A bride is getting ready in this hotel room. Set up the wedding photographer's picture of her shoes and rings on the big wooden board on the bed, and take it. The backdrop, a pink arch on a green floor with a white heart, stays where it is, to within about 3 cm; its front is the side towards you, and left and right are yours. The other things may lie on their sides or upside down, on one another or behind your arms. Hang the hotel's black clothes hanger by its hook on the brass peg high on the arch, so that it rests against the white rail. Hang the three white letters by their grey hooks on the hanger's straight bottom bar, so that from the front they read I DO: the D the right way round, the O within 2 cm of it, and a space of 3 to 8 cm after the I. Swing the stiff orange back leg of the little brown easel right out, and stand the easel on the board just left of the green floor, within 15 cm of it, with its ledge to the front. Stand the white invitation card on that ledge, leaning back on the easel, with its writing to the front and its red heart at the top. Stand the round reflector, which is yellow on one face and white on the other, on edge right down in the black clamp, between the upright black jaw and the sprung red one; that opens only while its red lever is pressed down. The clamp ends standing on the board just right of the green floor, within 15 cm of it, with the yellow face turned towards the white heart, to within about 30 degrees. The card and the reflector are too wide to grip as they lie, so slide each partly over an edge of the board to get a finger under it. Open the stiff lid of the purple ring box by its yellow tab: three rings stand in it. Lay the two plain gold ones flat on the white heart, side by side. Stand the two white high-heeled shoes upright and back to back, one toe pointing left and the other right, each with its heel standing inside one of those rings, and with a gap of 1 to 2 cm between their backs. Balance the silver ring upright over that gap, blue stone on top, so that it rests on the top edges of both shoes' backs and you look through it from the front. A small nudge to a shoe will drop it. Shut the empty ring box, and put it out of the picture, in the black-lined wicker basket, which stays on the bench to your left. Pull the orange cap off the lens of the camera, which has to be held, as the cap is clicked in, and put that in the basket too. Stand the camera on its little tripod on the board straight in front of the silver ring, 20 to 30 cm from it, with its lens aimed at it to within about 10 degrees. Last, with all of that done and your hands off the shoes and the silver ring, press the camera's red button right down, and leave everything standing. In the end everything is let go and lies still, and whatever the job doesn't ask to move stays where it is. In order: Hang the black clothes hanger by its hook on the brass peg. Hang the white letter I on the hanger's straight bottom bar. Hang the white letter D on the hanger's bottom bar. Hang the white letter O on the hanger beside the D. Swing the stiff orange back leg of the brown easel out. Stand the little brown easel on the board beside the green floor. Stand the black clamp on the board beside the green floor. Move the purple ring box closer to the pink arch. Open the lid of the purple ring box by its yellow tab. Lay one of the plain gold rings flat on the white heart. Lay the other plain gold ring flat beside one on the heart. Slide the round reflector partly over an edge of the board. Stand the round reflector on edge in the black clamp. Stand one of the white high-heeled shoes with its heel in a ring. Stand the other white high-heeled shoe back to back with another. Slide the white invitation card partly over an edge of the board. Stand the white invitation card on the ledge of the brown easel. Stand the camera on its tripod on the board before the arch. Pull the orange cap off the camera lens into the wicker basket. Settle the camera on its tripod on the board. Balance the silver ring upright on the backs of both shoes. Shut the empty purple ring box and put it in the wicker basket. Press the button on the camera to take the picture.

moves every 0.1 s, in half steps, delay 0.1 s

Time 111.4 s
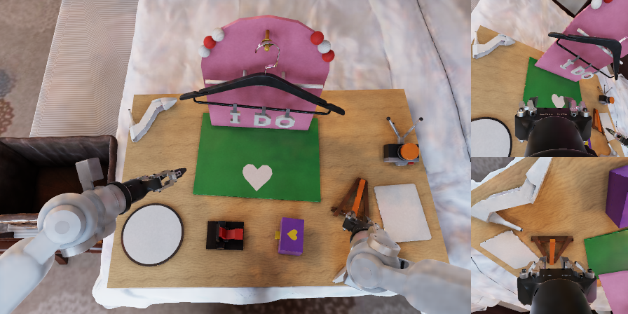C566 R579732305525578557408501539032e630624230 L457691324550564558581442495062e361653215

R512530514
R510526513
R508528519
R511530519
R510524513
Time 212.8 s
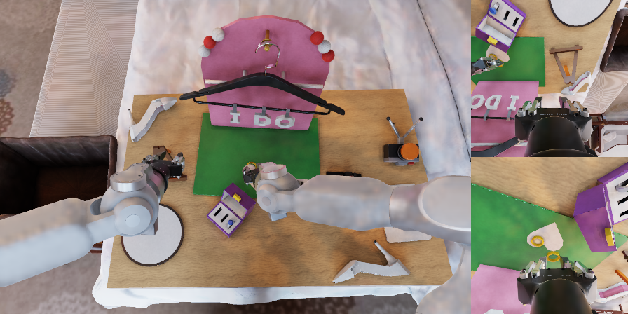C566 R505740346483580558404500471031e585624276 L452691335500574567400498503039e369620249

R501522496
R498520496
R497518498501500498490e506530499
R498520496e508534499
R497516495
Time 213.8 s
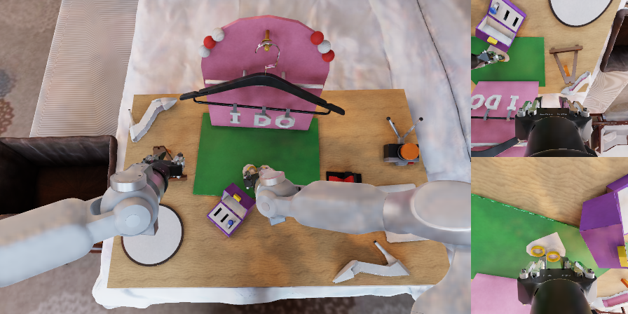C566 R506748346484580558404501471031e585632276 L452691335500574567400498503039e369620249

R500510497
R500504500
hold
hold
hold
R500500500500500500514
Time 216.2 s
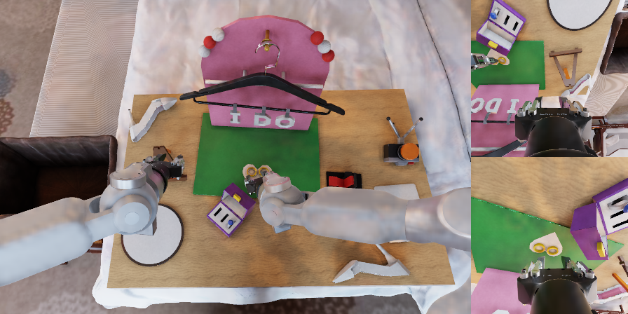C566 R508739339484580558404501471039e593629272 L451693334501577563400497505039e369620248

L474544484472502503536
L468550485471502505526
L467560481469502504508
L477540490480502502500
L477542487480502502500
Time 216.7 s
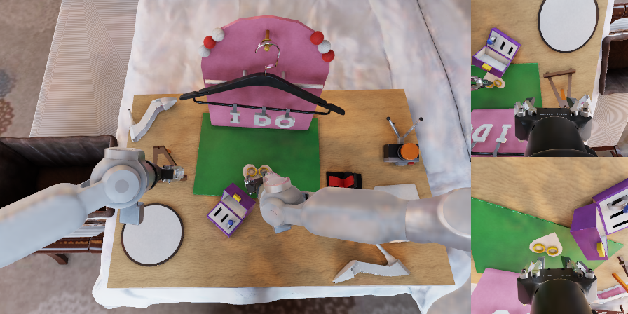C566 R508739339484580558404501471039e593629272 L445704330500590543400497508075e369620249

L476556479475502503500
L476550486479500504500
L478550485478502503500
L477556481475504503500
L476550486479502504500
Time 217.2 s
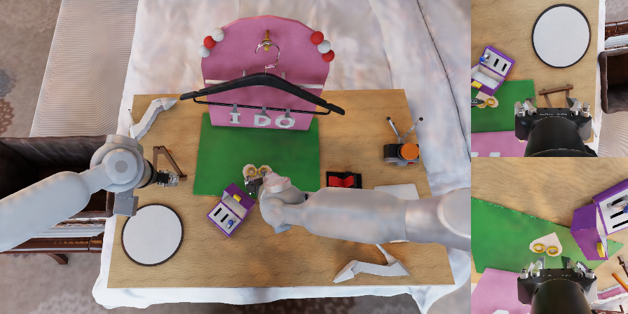C566 R508739339483580558404501471039e593629272 L440716326500597524401497512075e371620252

L482544488482500504500
L483540489482500504500
L483536489483502502500
L486528492486502502500
L491520495492500501500
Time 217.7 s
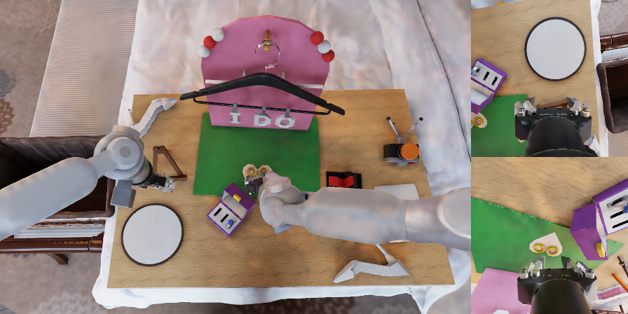C566 R508739339483580558404501471039e593629272 L435725323498600508401497514075e375619258

L494516495494500501500
L495516493493500502500e519470518
L492514497493502502500
L491512498493502502500
L486514499495500503500
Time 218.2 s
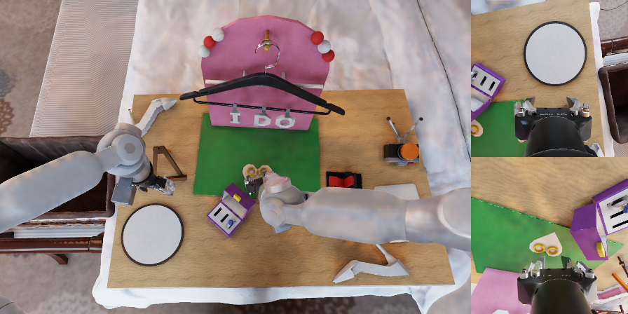C566 R508739339483580558404501471039e593629272 L435730322498600502401498515075e379615262

L488512498495500503500
L494508498e524470514
L496502499
hold
hold
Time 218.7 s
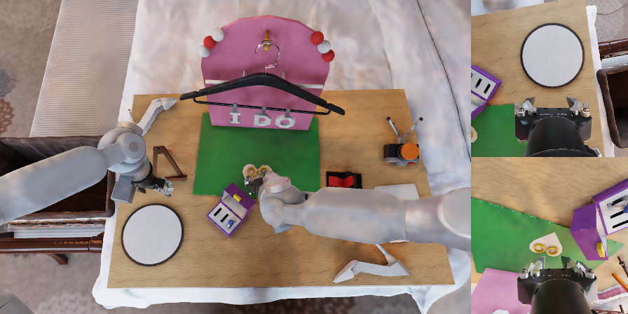C566 R508739339483580558404501471039e593629272 L433732322497600499401497515075e383609266

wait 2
L499516502
L497532500
L494544498
L496542499e521498522
L497536500e525490523
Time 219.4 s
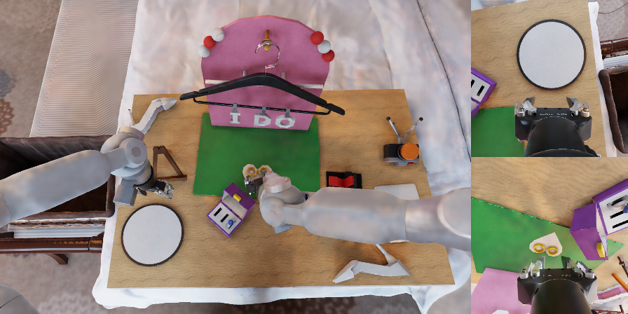C566 R508739339483580558404501471039e593629272 L433738322497600499401497515075e384611267

L492520501
L492518501
L494520501
L496520499e523488519
L497518500e529480521
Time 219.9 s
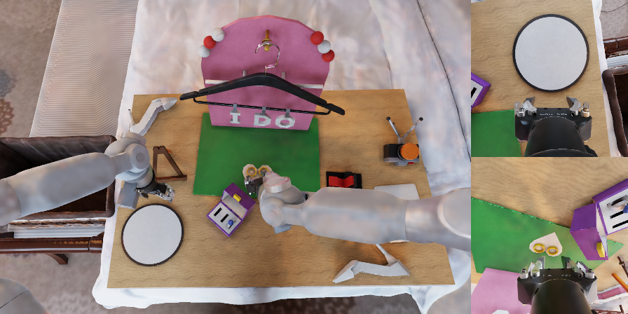C566 R508739339483580558404501471039e593629272 L432744322497600499401497515075e387611271

L493512502
L494512501
L497516500
L498514499e523490516
L500508500e523486513
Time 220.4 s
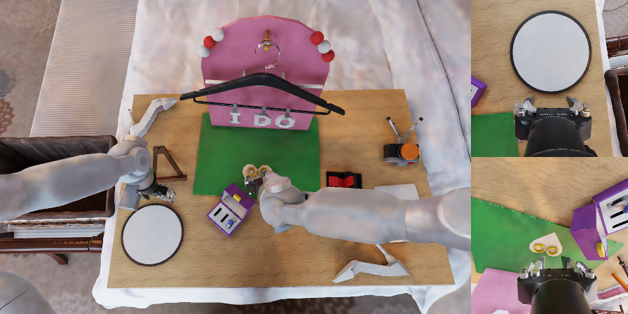C566 R508739339483580558404501471039e593629272 L432747322497600499401497515075e391609274

L496500502
hold
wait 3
L499502502
L500504500
L500504500e524484511
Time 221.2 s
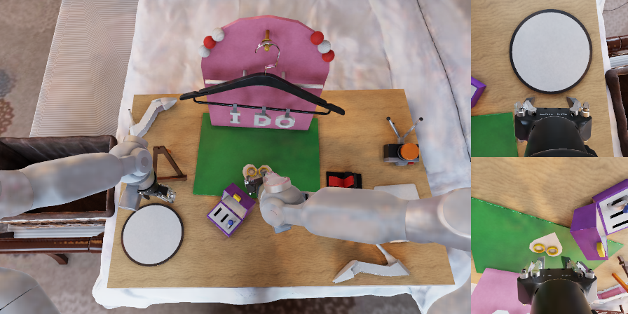C566 R508739339483580558404501471039e593629272 L432748322496600499401497515075e394607275

L500506497e529480515
L494502501
L497504500
hold
L500504500e521490509
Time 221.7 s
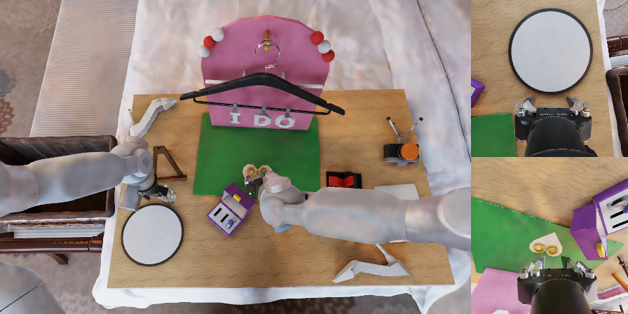C566 R508739339483580558404501471039e593629272 L432749322496600499401496515075e398604277

L501506498e524486511
L496504499
L500500500
hold
hold
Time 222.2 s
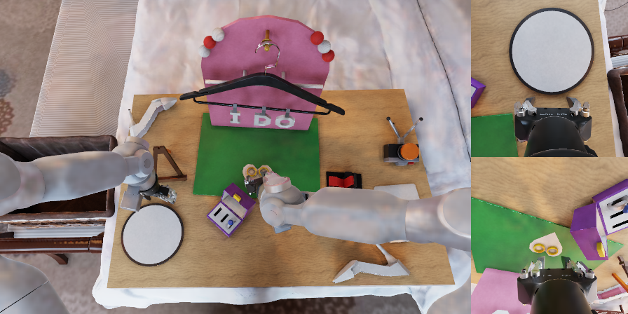C566 R508739339483580558404501471039e593629272 L432749322497600499401497515075e401603278

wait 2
L497500498
L495502496
L494502488
L494502482e508486499
L492502471e508482496
L493502461
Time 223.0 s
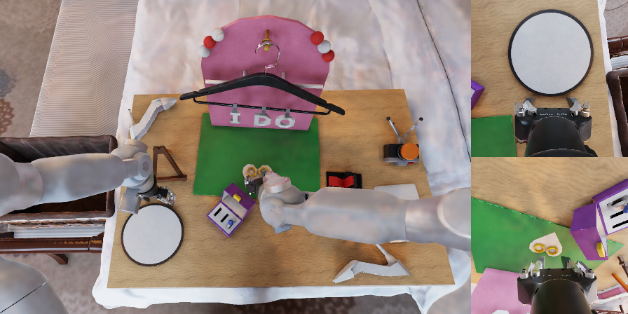C566 R508739339483580558404501471039e593629272 L431749320496600500401497515075e401601278

L495502455
L493502454
L493502454
L493500454
L492500453
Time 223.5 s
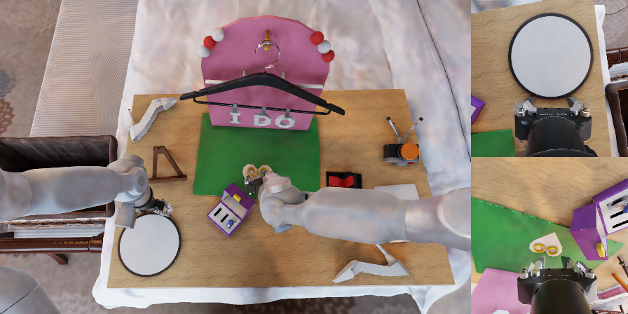C566 R508739339483580558404501471039e593629272 L430749311496600499401496515076e398599275

L492502455
L493502454e490492487
L494502457e490492487
L496502469
L497500475
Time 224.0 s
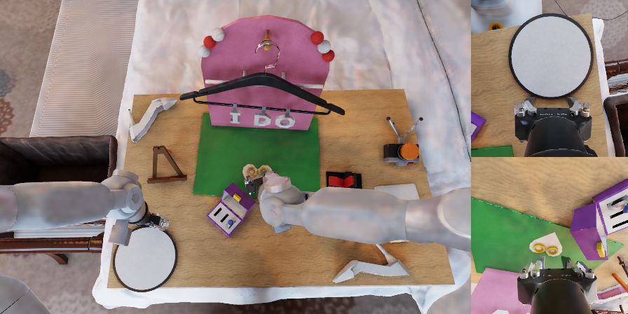C566 R508739339483580558404501471039e593629272 L428749301496600499401496515076e395597271

L497500475
L497502475
L498502480
L498500486e482508488
L498500486e480510487
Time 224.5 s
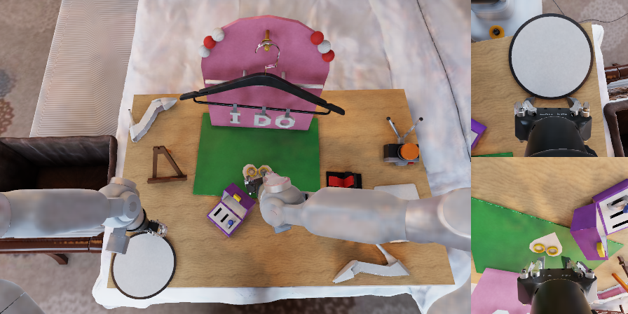C566 R508739339483580558404501471039e593629272 L427749297496600499401496515076e393597269

L501500486
L501500483
L500502484
L499502489
L499500494
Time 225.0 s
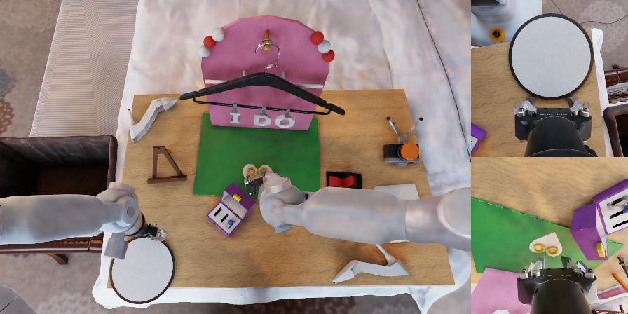C566 R508739339483580558404501471039e593629272 L427749294496600499401496515076e390597267

hold
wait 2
L501490498
L503480500
L503464502
L502452501
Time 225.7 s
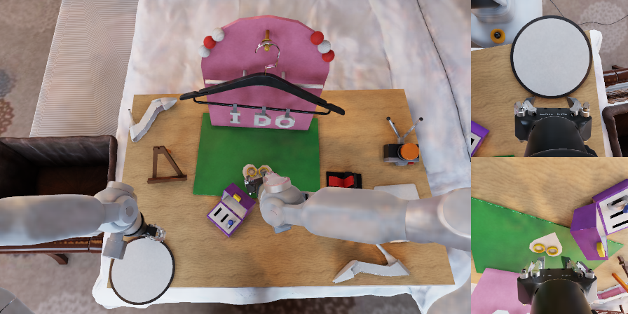C566 R508739339483580558404501471039e593629272 L427746293496600499401497515076e390596265

L500450500e484476462
L500454497e484480462
L502474497
L503490500
hold
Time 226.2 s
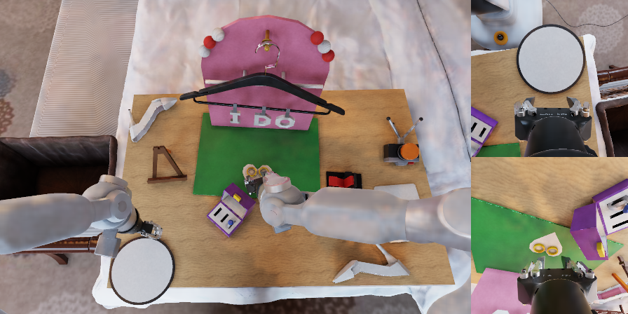C566 R508739339483580558404501471039e593629272 L427737293496600499401497515076e387590257

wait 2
L513492518505496494500
L527484540511494486500
L536476557518494481500
L540472565521494481500
L535476553515494484500
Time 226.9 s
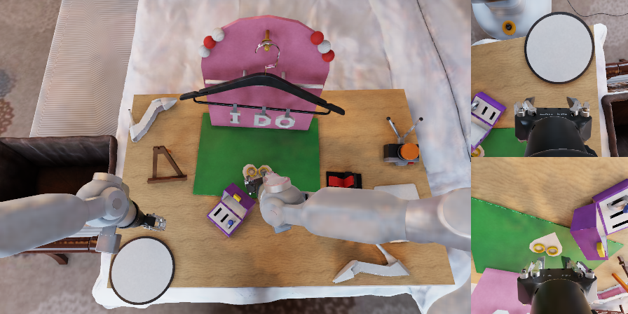C566 R508739339483580558404501471039e593629272 L432734300506600507401505511076e383592254

L535476553515494481500e464530471
L540472560519494477500e455542464
L537472553519494479500
L536470551519494479500
L543466552520494475500
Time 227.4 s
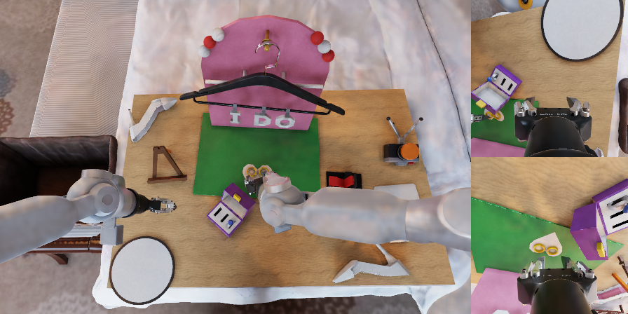C566 R508739339483580558404501471039e593629272 L441728312522595522402521508076e375599247

L533474542513494480500
L532472543515494478460e470546474
L540464550520492472460e465560467
L526478531513494480466
L524478527513496480485
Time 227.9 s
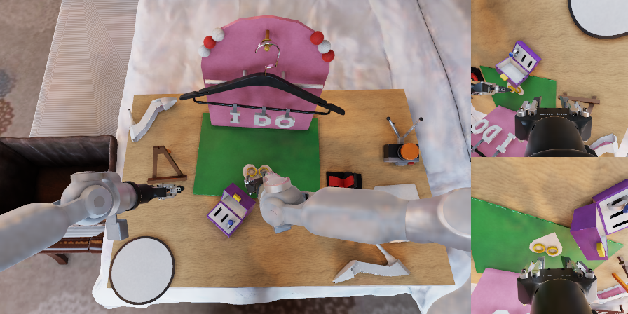C566 R508739339483580558404501471039e593629272 L450722323539584537408539507041e368610240

L534470535520494472495
L532472530520490468500
L531476522519490467500
L527482508516492467500
L520486501516492467500
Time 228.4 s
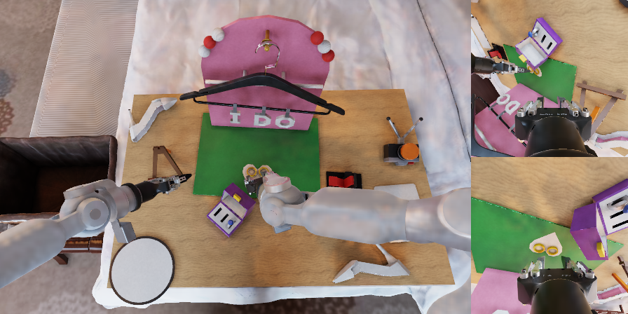C566 R508739339483580558404501471039e593629272 L458715329556564553421561510031e363623232

L512492489516488467500e481596431
L506502477515486468500e486610415
L491502463516484467500e494602398
L494506449515484466500e504592398
L480514441511482470500
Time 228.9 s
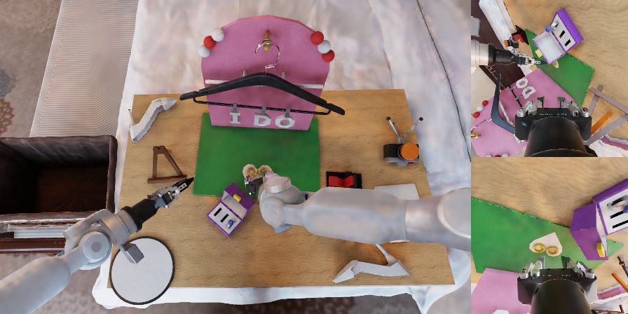C566 R508739339483580558404501471039e593629272 L460714324564537567440579514031e360644215

L477518433510484477500
L478516444508486483500
L478514447506488487500
L474514439506488487500e511502445
L472520432504486488500e513500442
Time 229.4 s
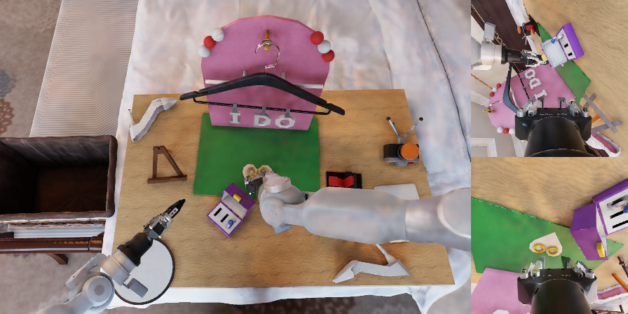C566 R508739339483580558404501471039e593629272 L455717310560519578454588514031e363654194

L482518455502492494500
L481516457501492496500
L474512446504488495500
L469520432502486494500
L480516454500492497500
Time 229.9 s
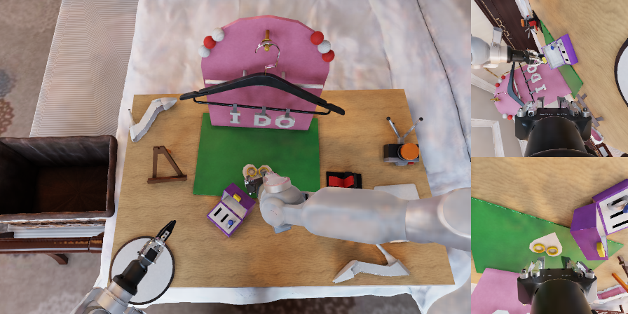C566 R508739339483580558404501471039e593629272 L449720296553512584459590514031e367654181

L480516454498492499500
L476510443502490497500e531494432
L471518431500488497500e541494420
L476514456498492499500
L478512457500492500500
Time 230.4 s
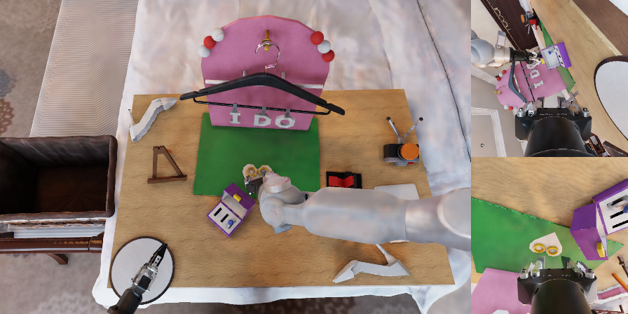C566 R508739339483580558404501471039e593629272 L444723282546510588461591510031e374652167

L475510444503490500500e539490441
L473522428498488499500e549486429
L480516454497492500500
L482516455497494500500
L478514441498492499500e544484448
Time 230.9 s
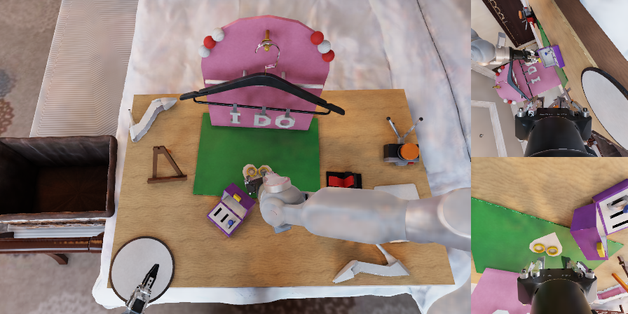C566 R508739339483580558404501471039e593629272 L440726269540509591461592508031e381649155

L473524428496488499500e558482436
L478516454497490500500
L481518457497492498500
L478520444497490495500
L474530430494486495500e556492455
